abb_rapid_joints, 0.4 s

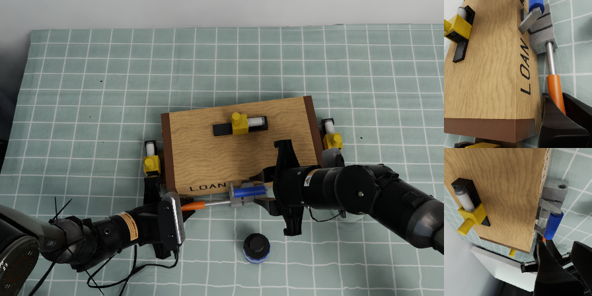R joints 40 81 -42 39 28 81, 229 -44 116, 23 53 -81, -93 -12 -34, 29. L joints -29 101 -13 29 -47 32, 225 89 22, 44 -65 -62, -86 -10 -50, 14. Camera 3 0 849, 38 3 -93, 0 -100 -3
T_ROB_R: MoveAbsJ [40.2,81.1,-42.0,38.7,27.9,80.8], vmax, fine, tool0;
T_ROB_R: g_MoveTo 29.5;
T_ROB_L: MoveAbsJ [-29.3,101.3,-13.2,29.3,-47.0,32.4], vmax, fine, tool0;
T_ROB_L: g_MoveTo 14.0;

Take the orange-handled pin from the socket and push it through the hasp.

T_ROB_R: g_MoveTo 30.0;
T_ROB_L: MoveAbsJ [-30.9,102.3,-13.9,27.7,-47.0,32.2], vmax, fine, tool0;
T_ROB_L: g_MoveTo 0.0;
